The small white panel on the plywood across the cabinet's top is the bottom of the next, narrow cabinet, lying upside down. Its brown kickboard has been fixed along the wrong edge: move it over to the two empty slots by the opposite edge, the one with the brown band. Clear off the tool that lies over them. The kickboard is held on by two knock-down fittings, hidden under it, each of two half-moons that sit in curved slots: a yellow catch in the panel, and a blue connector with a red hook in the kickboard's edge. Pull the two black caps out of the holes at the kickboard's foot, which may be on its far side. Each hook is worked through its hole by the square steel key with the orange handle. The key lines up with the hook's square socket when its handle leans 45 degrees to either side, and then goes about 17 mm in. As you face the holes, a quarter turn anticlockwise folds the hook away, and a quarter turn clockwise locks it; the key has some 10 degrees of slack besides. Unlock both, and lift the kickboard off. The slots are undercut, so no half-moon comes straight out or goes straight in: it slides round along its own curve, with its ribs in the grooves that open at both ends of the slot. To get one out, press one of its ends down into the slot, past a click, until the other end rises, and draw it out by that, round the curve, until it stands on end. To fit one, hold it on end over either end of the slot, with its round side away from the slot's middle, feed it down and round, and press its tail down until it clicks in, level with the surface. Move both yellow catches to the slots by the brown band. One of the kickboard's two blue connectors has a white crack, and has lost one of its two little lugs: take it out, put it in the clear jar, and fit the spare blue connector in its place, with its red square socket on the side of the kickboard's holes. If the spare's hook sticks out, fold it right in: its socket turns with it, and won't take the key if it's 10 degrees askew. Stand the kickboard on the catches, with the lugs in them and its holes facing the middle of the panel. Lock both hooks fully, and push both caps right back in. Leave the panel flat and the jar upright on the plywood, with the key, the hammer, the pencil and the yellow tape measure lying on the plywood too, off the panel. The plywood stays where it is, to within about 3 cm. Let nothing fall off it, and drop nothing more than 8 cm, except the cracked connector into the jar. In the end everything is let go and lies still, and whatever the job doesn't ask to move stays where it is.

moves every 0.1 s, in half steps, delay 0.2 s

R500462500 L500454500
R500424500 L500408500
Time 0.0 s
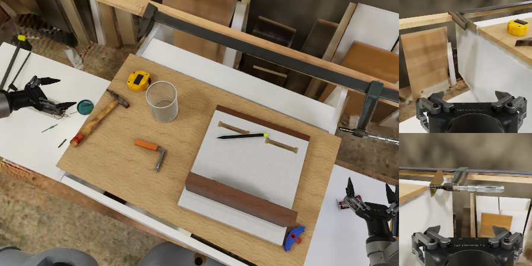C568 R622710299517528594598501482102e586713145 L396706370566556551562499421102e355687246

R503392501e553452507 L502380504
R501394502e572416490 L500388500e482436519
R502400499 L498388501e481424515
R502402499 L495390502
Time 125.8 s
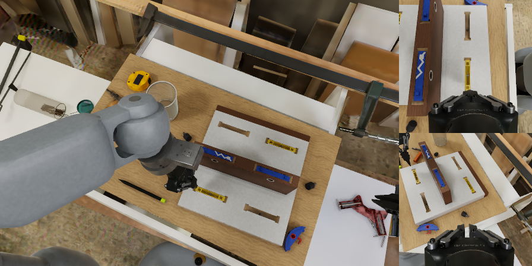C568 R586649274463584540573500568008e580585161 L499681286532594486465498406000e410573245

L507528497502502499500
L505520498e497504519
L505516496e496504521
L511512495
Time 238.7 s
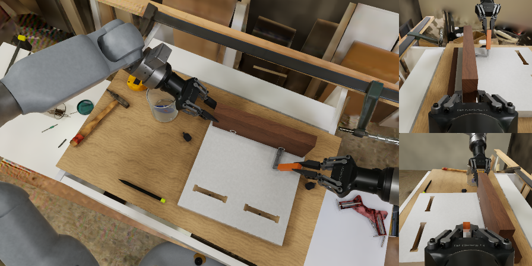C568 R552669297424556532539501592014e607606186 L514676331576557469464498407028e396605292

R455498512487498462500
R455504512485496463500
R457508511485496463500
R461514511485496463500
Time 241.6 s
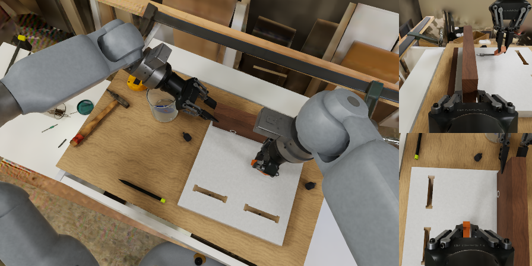C568 R531671297479597507531500595014e565577208 L514676331576557469464498407028e396605292

R470488500504464494500e509510520
R470492502504462494500e517514523
R468490501504462498500
R469490503505462496500
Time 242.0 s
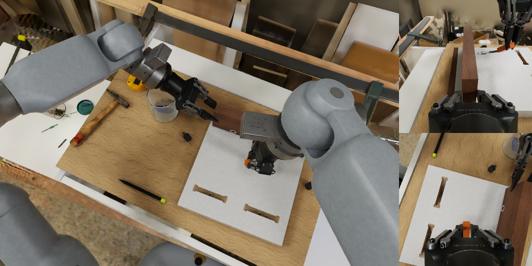C568 R525669297482598504505497600014e564577209 L514676331576557469464498407028e396605292

R468492501505462496500
R465492500506462495500e506508519
R468492501507464497500e512510517 L500502500500500500520
R462492499508462499500 L500502500500500500521
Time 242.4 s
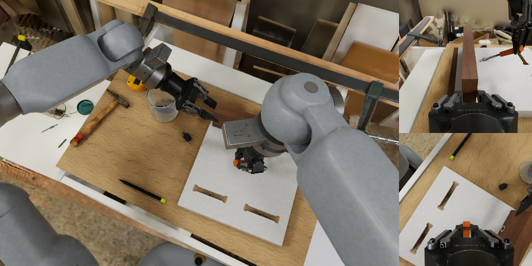C568 R519668297484599503478494597014e565578213 L514676331576557469464498407028e396605292

R468494501508464499500 L475486507501500502518
R465496500511464500500 L451462518503502501506
R478498501506478499500 L464466518
R478496499506478499500 L473484508509508509494
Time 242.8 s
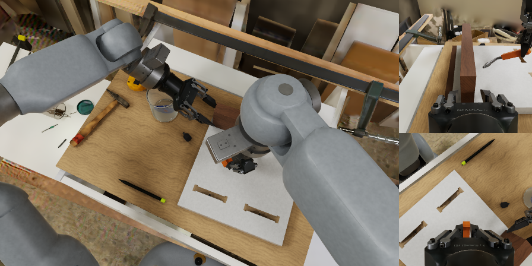C568 R512667297484599504452488587014e566579215 L509674332575558468463497407047e396604291

R472496502511470500500e510508508 L465494496515518519494
R463496501513464499500e510506507 L472492495521522521495
R462498499513464499500 L477498493521522521500
R465498500514464498500 L479504487519522522500
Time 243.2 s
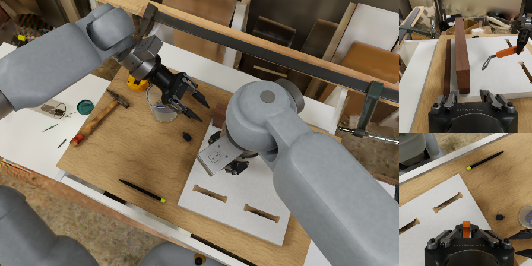C568 R506667296483598507436484575014e567580216 L503673332565569467454501411042e398601289

R466498498514464496500 L482502488518522520500
R467498499515466495500 L482502488518522520500
R468498501516466497500 L481502487521522521500
R469500499517466494500 L481502487521524521500e542458472
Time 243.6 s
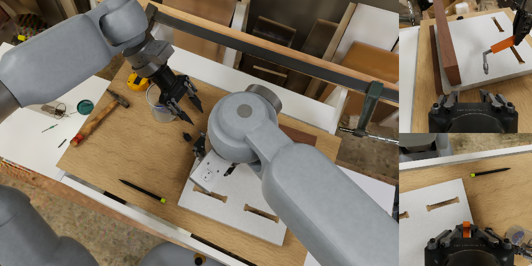C568 R499667296483598512419479554014e567580216 L498676329547582468440503420041e405594286

R470500500517466494500 L481504482519524522500e546458471
R471502500519466494500e517510508 L476508486518522525500
R472508502519468494500e521514513 L477508484517522523500
R469514499519468494500 L480506485519522522500
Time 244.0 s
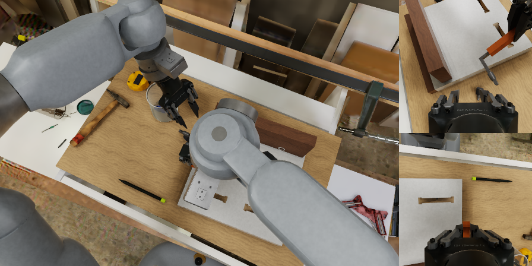C568 R493667297483596521407478529014e567581217 L494678327527593474427502431041e413587281

R471518498519468494500 L482504484519524522500
R472524497520468491500 L491500489510514513500e535472467
R476528500520470491500e515516519 L499498492e524480476
R475534498521470488500e515518524 L496498502
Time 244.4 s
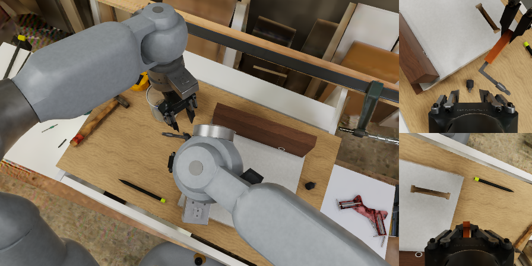C568 R487671297482594530402480504014e570583219 L491680324511598482418498442041e419582277

R475540498522470490500
R474542496521470488500 L500496500
R476548495521472488500 L500496500e511490486
R477546497517476490500 L500496500e513490485
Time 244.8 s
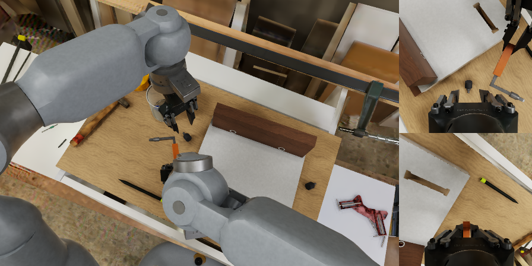C568 R483678298482589541402489481014e571585223 L491680324511598482419498442041e421580275

R484544494512480492500e502518530
R488536499510484493500e505520531
R490528498507488497500
R494520501504494498500
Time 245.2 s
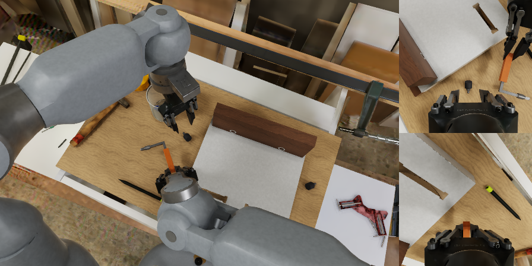C568 R479686298480585548406498465014e571587227 L491680324511598482419498442041e423579274

R498516501
R501516502 Le511492491
R502516504e507518521 Le511492491
R502516504e511522524
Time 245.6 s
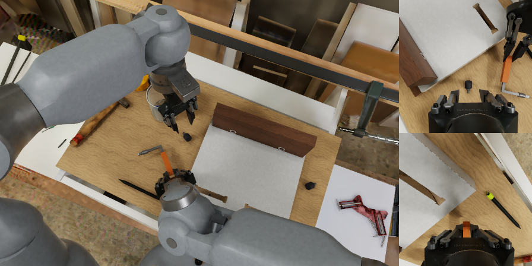C568 R478690297479585549407499463014e571590230 L491679324511598482419498442041e423579273

R498514501
R499508503
R501502502
R502500504e502506505
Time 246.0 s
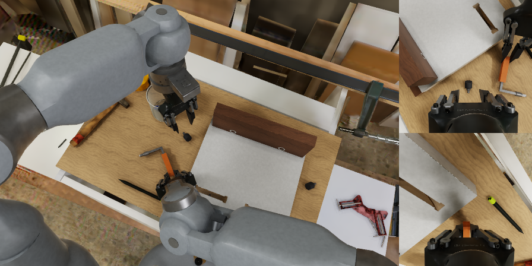C568 R478693297479585549407499463014e572592233 L491679324511598482419498442041e424579273

R502498504e502506505
R500498504
R502496504
R502496504
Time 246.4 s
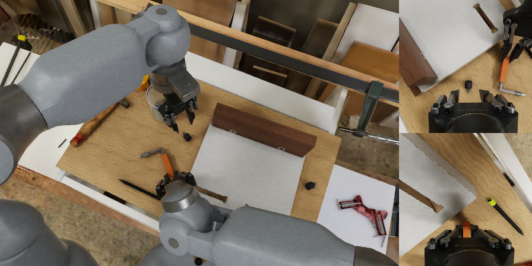C568 R478694297480585548407499463014e573593234 L491679324511598482419498442041e424579272

R502498504
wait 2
R501498502502500499517 L503524497500500500490
R501500502502500499517 L507548490500500500490
R500500500500500500513 L502558484498500501492
Re509514511 L500550485
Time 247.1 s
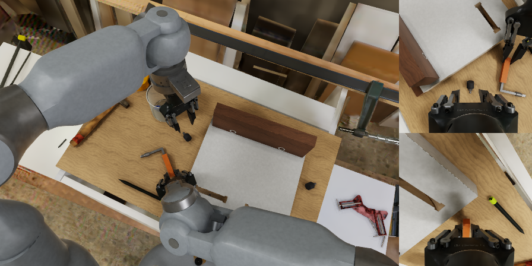C568 R479693298480584550407500463027e573593234 L492683324512598483419500442033e425579273

R503486492e513510501 L500534489
R501472487 L499524494
R504466489 L498516496
R502480495 L498512496
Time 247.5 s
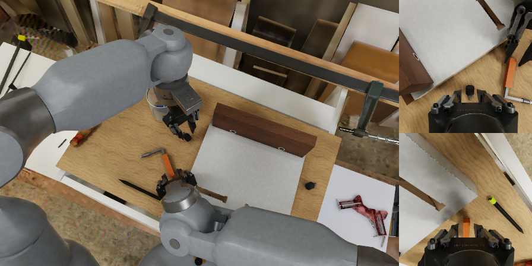C568 R479691297480585549407499463029e574594234 L492690322512598482419500442031e426579274

R503484497 L498506496498500501469
R504484494 L497504499498500501469
R504482494e512506497 L497502499501500502479
R502484495e511508500 L499502498501500502483
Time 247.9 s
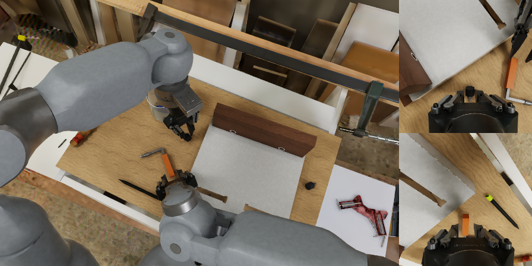C568 R479687295480585549407499463029e576593231 L492691322512598482419499442017e426580275

R501486493 L499502498500500500483e492506506
R502486495 L499502498500500500483e491506509
R503486497
R502492499
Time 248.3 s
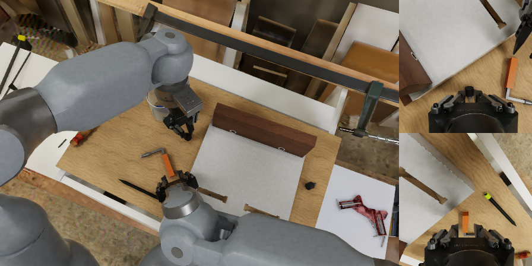C568 R480684294480585549407499463029e577593230 L492691322512598483419500442017e425580275

R503496501
hold
hold
hold
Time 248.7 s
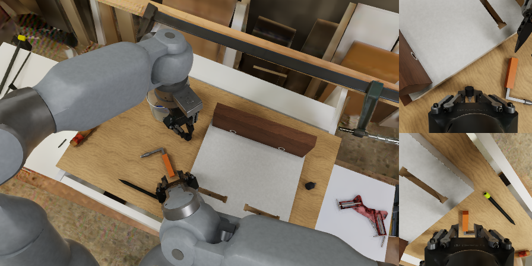C568 R480683294480585549407499463029e578593229 L492691322512598483419499442017e425580275

hold
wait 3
R523486498496512502512 L504474498500506500490
R549472496493524503512 L509446496503510501490
R566474501491532504508 L528442503513520499490
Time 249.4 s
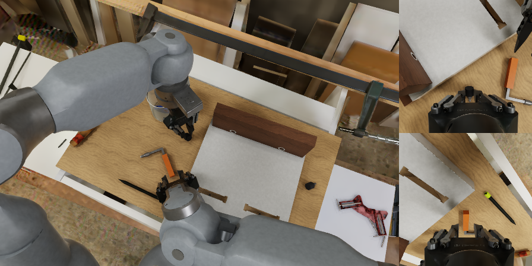C568 R482683293481586548406499466032e579593228 L492691320510598481418497443017e425580275

R572488500491534504500 L538456501517530499490
R576500499491536504500 L537472494515534500490
R575502497491536504500 L537476494515532500490
R577502496489534505500 L537480494515532500490
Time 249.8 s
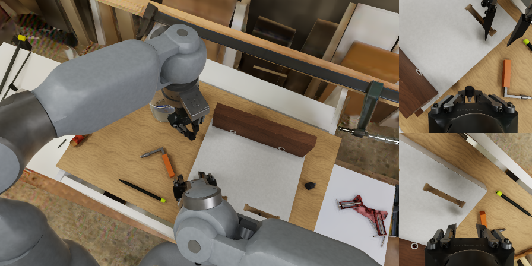C568 R496679293489588546401494489040e583592221 L497683319506599487409501460017e427578272

R577502496489534505500 L538482492515534500490
R578500498489536505500e516496467 L538484492515534500490
R575500497488536503500e510494465 L538484492517532499490e497500499
R578500498488536503500 L538486492517532499490e494504507
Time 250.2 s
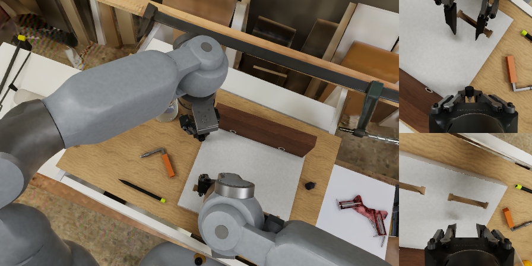C568 R511680291497592540401491514040e588593215 L503681317503600496402502483017e430576270

R576500499489536505500 L541490488513534501490
R576500499489538505500 L538494487513534501490
R576500499489536505500e500488465 L539494489515532500490e498508514
R576500499491536504500e494482463 L537496490515532500490e492512526
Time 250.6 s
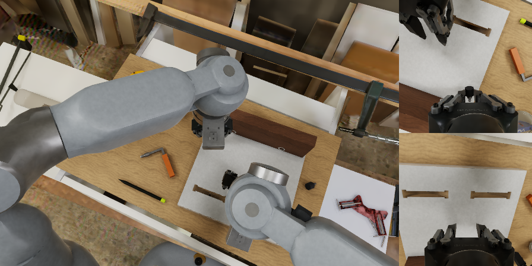C568 R526680291504595532408490539040e591592209 L510680314502600506400502507017e430577270

R581498499491536504500 L540502491513534499490
R579500495489536505500 L536516497511530500490
R577502496489538505500e492488477 L533530505509522500490
R575502497489536505500e483480477 L520520504504512500490e499524542
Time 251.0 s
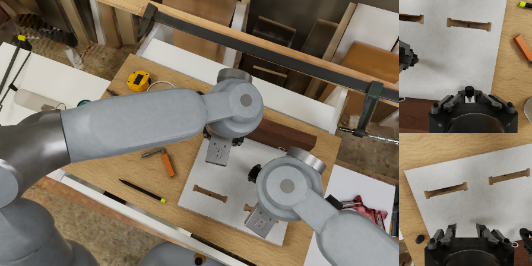C568 R541681290507597523421492561040e591591204 L516681313504599515404499529017e430579274

R579498500490536502500 L509504500e486526541
R574500498490534502500 L507492501
R561500499491530504500e483484492 L507492501
R548502498493524503500e474478492 L504494505
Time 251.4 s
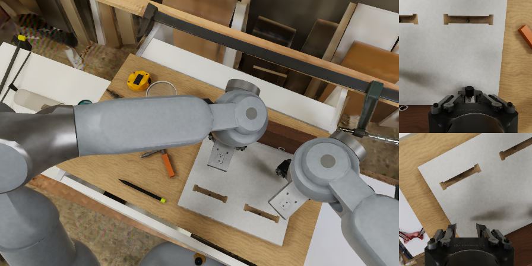C568 R556681289509599513438495579040e590589200 L518685313504599516406498534017e431582279

R531498501497514499500 L504494505e491512515
R524498500498510501500 L504494505e490512517
R523500498496510502500e477482497
R526500499496512502500e470476496
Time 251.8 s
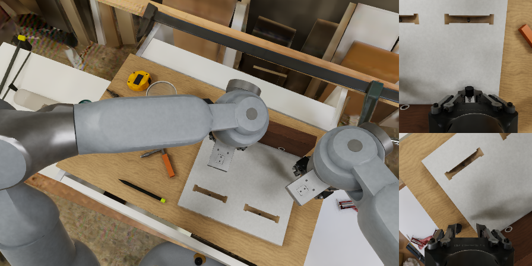C568 R563681288508599509448497585040e587587199 L519684314504598517406498534017e430583281

R524498500497510499500
R521498502497510499500
R517500499498508501500
R515502500498508501500e471482500
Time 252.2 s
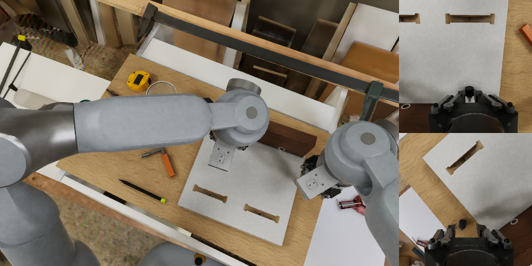C568 R567681288508600506454499589040e584584199 L519684314505598517406499534017e430583281

R517502499498508501500e465478500
R516498502499506498500 Le496508511
R507498501 Le495508509
hold
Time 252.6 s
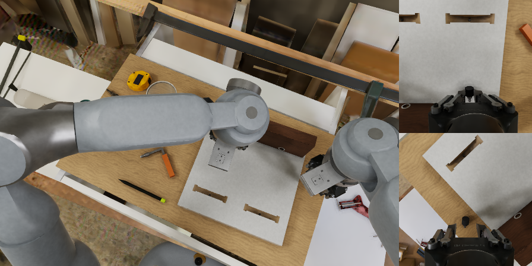C568 R570681288507600504458499591040e581582199 L519684314505598517406498534017e429583282

hold
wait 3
L505500511
L506502519497502499490
L506502519
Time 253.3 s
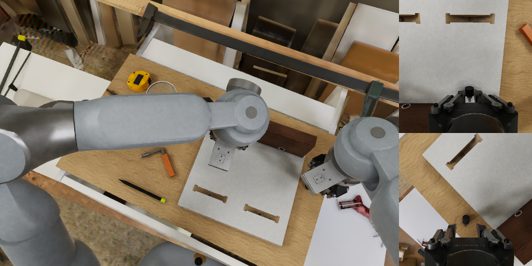C568 R570681288508600504458500591040e580582199 L519684314505598517406499534017e429584283

L506502517
L506500517
L505502515
L503502512
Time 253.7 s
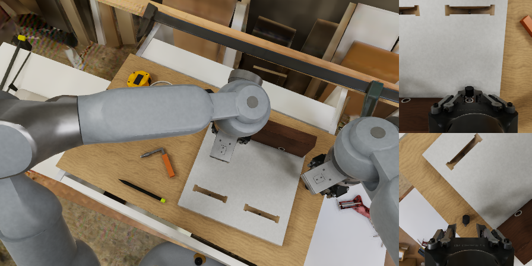C568 R570681288508600504458500591040e580582199 L521684318506599516406500535017e430586285

L503502512
L503500516e502510514
L502500514e499510513
L501498506
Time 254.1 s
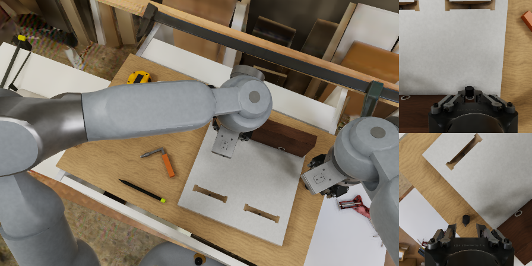C568 R570681288508600504458500591040e580582199 L521684320505599515406499535017e431586286

L500498504
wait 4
R503524501500504500491 L498498501500500500514
R506550504500508500491 L499498498500500500513
R506560499497506499493 L499500498500500500512
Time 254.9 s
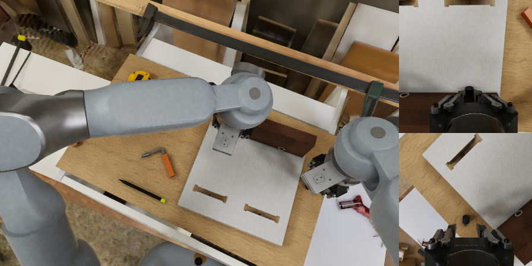C568 R570682289507600505459498591038e580582200 L522684320505599515406499535018e431587287

R505552496e490500522 L499502494
R503536497e489496514 L497490488
R502524495 L496478482
R501516497 L498476481
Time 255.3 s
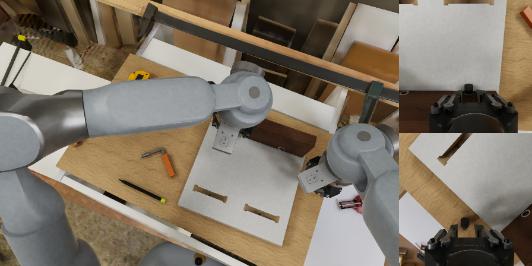C568 R571692289508600504462499593032e580583203 L521683321505599516406499535030e431587287

R501510497 L499488487
R501506497498500501468 L498492490
R499504498498500501468 L497490488
R499502498498500501479 L499488487
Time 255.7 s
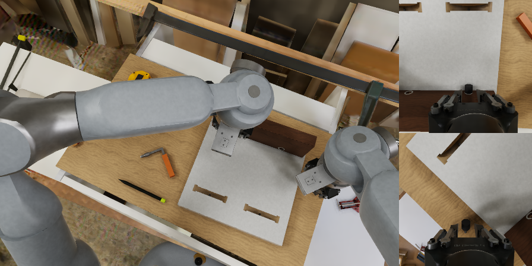C568 R571693289508600504462499592021e579583204 L520679319505599516406499535030e429586285

R499502498500500500484 L499488487
R499502498500500500484 L497488488
R499502498500500500484 L498488490
L500494491
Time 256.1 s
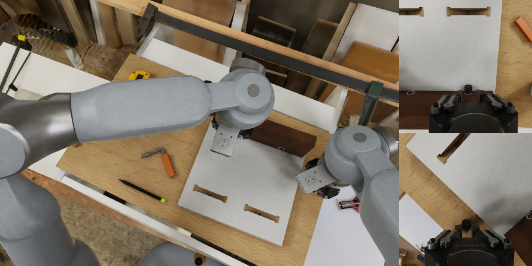C568 R571693289508600504462499593017e580583204 L520676318505599516406499535030e429585284

L501500493e502492490
L499502494e502494490
L500504496
L500506496
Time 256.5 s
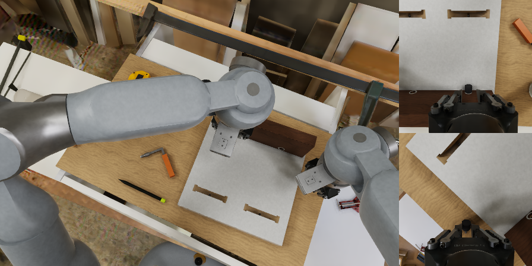C568 R571693289508600504462499593017e580583204 L520675317505599516406499535030e428584283

L499506494
L500504496
L498502496
L499502498
hold
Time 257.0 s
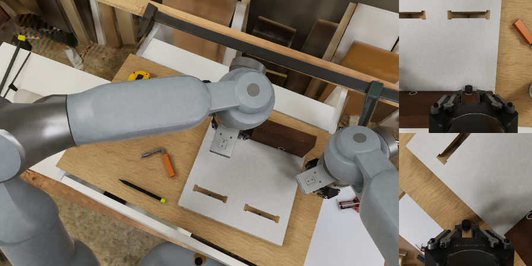C568 R571693289508600504462499593017e579583204 L520675317505599516406500535030e428584282

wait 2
R497470499500496500490 L488480503496488495500
R495440502501494497490 L476458504490474493500
R482430519510482493490 L466456513490466492500
R472440526515470489490 L466470513489464490500
R464462523512466488490 L464482512487464490500e475484469
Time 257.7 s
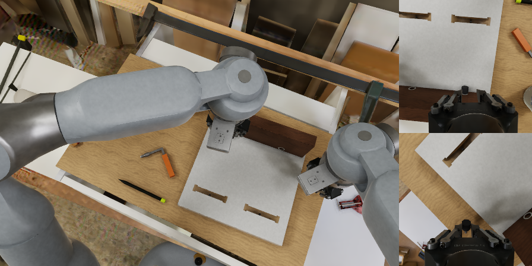C568 R570686289509599506457499590017e578581202 L516670317507599511402505521030e425583280

R464476523512466488490e478486486 L464480512485464491500e480480461
R466488522512466488490 L463478515488464492500
R465492520512468488490 L463480515488464492500
R462494519513468490490 L465482509487464490500
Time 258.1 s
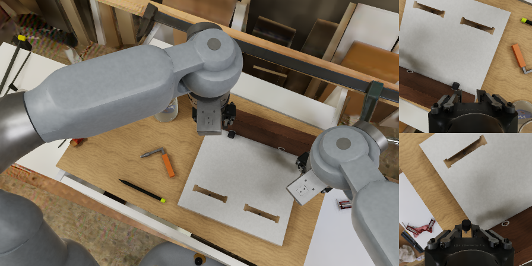C568 R563681294515597517436496577017e575579198 L509666318512599502401512494030e419581275

R462496519512466488490 L465480509487464490500e475490469
R464496518512466488490 L463480510487464490500e479486463
R464496518512466488490 L462480513488464492500
R463496516513466490490 L461482511487464490500
